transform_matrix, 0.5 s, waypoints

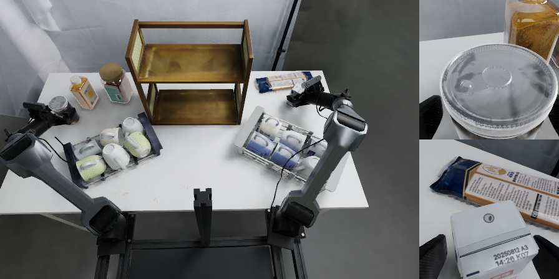R 538 -433 65, 70 41 -59, 51 -86 1, 78. L 461 583 82, 90 -21 -38, -22 -97 1, 95. Camera -162 -22 900, 49 -2 -87, -2 -100 0
right matrix: 0.501 0.511 0.698 0.538 0.304 -0.860 0.411 -0.433 0.810 0.006 -0.586 0.065; gripper: 0.078
left matrix: 0.367 -0.223 0.903 0.461 -0.078 -0.975 -0.209 0.583 0.927 0.006 -0.376 0.082; gripper: 0.095

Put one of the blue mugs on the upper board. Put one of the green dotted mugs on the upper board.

right matrix: 0.549 0.553 0.627 0.448 0.414 -0.831 0.371 -0.450 0.727 0.056 -0.685 0.118; gripper: 0.080
left matrix: 0.412 -0.022 0.911 0.375 0.086 -0.994 -0.063 0.586 0.907 0.104 -0.408 0.114
